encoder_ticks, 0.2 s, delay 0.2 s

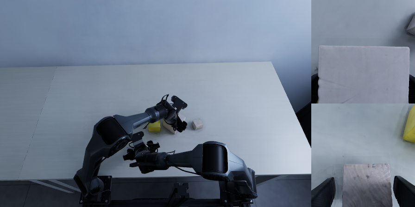R joints 83 122 -75 -45 42 93, 178 116 39, 53 17 -83, 34 -94 2, 74. L joints -50 119 -81 1 38 -7, 307 -48 56, 25 -21 -95, -67 -74 -1, 99. Camera -121 29 911, 53 1 -85, 0 -100 -2
2991,3432,1195,1530,2525,3109,74,1480,3401,1129,2059,2482,1963,99

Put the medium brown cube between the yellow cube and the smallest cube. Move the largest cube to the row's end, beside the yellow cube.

2987,3433,1203,1531,2513,3111,35,1480,3400,1133,2059,2469,1963,66
